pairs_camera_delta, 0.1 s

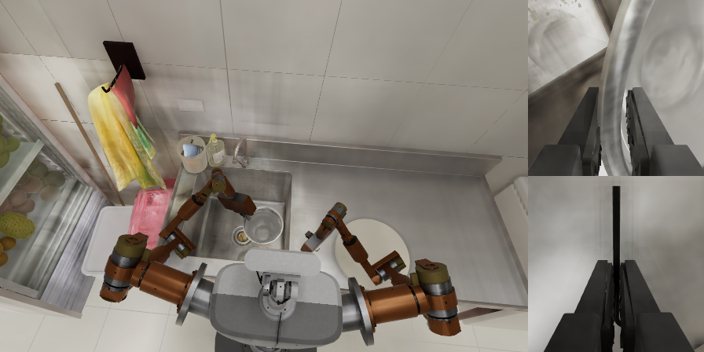R 218 316 1292, -6 52 85, 73 -56 39, 2. L -75 186 1289, 37 69 62, 78 13 -61, 9. Camera 1641, 2 -56 -83

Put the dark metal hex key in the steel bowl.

R: position x=+45 y=-27 z=-2 rotation rx=+2.1 ry=+1.8 rz=+4.2 grip=-2 | L: position x=+0 y=+0 z=+0 grip=-9
